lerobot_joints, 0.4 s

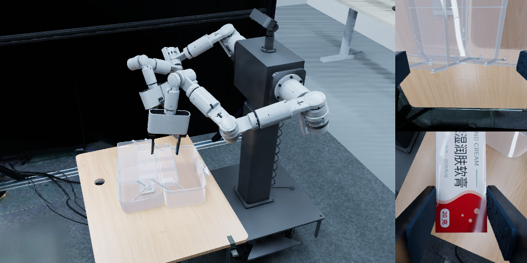R joints -34 73 61 -72 67 114 -79, 434 -201 166, -18 40 -90, 91 41 0, 37. L joints -162 -101 151 -65 -48 108 37, 538 162 260, 18 5 -98, -97 16 -17, 94. Camera 869 1474 1279, -28 -78 -56, -94 34 0
{"right_j1.pos": -33.6, "right_j2.pos": 72.6, "right_j3.pos": 61.1, "right_j4.pos": -71.6, "right_j5.pos": 67.0, "right_j6.pos": 114.5, "right_j7.pos": -78.6, "right_grip.pos": 40, "left_j1.pos": -162.4, "left_j2.pos": -100.9, "left_j3.pos": 150.8, "left_j4.pos": -64.9, "left_j5.pos": -47.8, "left_j6.pos": 107.8, "left_j7.pos": 37.3, "left_grip.pos": 100}

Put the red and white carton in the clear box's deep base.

{"right_j1.pos": -32.3, "right_j2.pos": 73.1, "right_j3.pos": 62.1, "right_j4.pos": -76.4, "right_j5.pos": 68.9, "right_j6.pos": 117.6, "right_j7.pos": -73.1, "right_grip.pos": 33, "left_j1.pos": -162.4, "left_j2.pos": -100.9, "left_j3.pos": 150.8, "left_j4.pos": -64.9, "left_j5.pos": -47.8, "left_j6.pos": 107.8, "left_j7.pos": 37.3, "left_grip.pos": 100}
